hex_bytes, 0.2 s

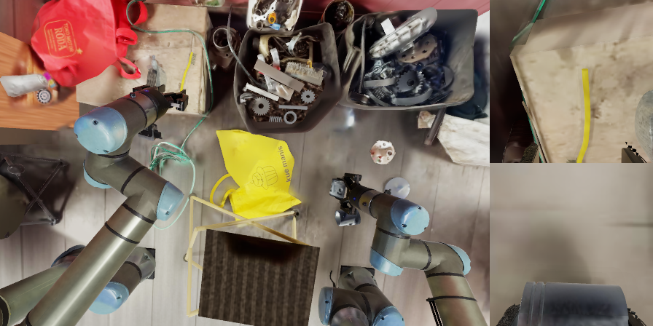R 336 805 -176, -14 99 2, -8 1 -100, 70. L -236 639 153, 11 89 45, -97 -1 25, 60. Camera 864, -3 99 -10, 100 3 0

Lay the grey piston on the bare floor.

80A80485C800800800A8C8008008008008008004FE
